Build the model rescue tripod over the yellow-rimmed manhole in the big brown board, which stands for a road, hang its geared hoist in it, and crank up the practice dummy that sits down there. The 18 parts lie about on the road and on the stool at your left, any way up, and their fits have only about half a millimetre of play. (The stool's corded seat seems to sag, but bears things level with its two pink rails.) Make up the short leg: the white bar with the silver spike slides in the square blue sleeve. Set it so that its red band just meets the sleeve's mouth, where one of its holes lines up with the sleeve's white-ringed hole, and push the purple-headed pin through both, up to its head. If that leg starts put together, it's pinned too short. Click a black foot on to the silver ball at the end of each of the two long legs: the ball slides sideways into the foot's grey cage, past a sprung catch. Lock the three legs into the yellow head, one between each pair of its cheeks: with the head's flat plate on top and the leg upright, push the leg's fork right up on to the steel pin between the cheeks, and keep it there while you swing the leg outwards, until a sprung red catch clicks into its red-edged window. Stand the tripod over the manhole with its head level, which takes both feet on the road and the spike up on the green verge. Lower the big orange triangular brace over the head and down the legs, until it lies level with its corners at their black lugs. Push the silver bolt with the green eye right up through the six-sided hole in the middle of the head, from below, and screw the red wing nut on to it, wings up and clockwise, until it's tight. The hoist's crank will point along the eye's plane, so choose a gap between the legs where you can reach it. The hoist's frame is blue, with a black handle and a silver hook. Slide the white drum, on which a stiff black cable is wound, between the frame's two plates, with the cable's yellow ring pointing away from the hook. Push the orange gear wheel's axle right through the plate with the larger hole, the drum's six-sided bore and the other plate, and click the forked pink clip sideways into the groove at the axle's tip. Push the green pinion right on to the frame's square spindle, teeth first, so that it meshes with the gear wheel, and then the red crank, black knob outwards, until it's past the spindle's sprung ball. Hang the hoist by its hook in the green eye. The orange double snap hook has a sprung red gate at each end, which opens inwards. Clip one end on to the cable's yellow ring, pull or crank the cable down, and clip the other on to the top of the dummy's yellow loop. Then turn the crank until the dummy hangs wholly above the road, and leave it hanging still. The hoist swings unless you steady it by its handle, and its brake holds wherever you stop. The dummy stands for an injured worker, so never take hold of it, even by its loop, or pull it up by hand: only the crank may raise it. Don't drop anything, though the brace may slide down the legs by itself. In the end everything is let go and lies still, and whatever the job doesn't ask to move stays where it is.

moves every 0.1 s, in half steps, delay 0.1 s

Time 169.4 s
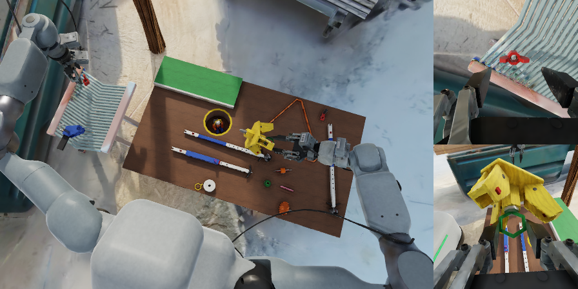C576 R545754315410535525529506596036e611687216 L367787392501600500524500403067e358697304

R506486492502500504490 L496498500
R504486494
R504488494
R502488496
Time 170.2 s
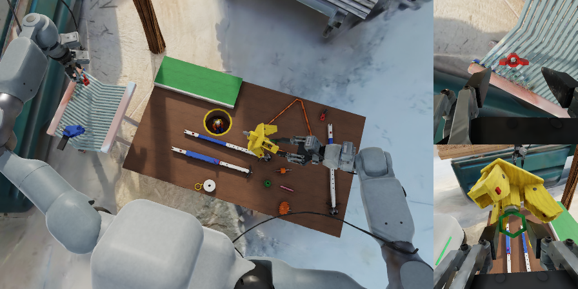C576 R547750313409533526529505596036e611688212 L367787392501600500524500403067e358694304

hold
hold
hold
L498504500
L498508500500502502500
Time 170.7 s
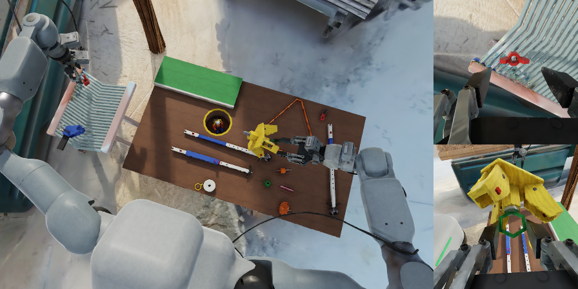C576 R547750313409533526529505596036e611688212 L367787392500600500524500403067e359693305

L498512500
L498510500
L498510498502500502500
L498512500
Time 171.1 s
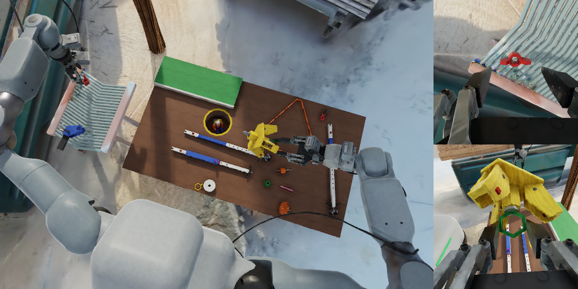C576 R547750313409532526529505596036e611688212 L367789393499600501523502403067e359693305

L500514496e502490500
L498512496e504486502
L496508498
L498508500
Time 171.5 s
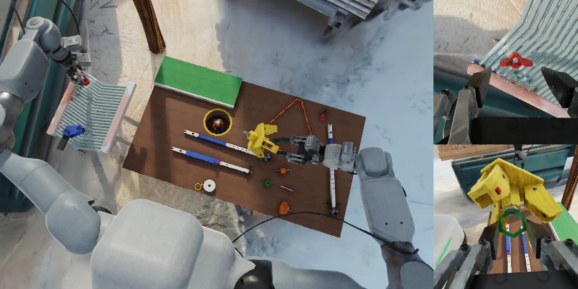C576 R547750313409533526529505596036e611688212 L366791393499600501523502403067e359692305

L500510500
L498510500
L500512498
L500512500
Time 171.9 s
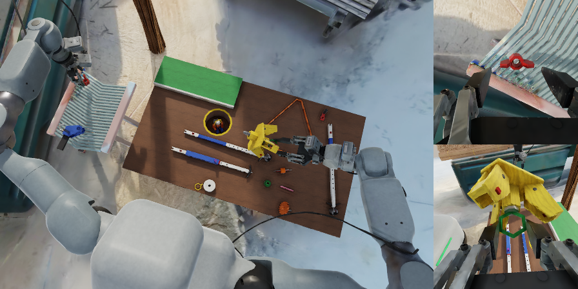C576 R547750313409533526529505596036e611688212 L367793393499600501523502403067e360693306

L500512498
L500510500
L498510500
L498510500e504490502
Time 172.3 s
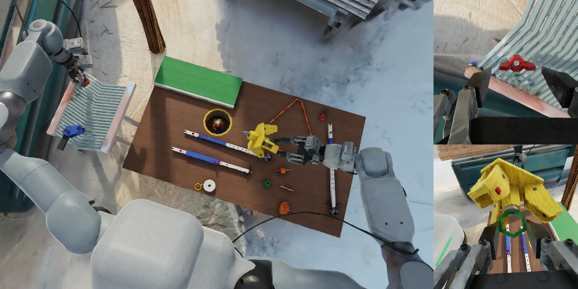C576 R547750313409533526529505596036e611688212 L367795393499600501523501403067e360693306

L498512498e504490502
L496508498
L498508500
L500510500
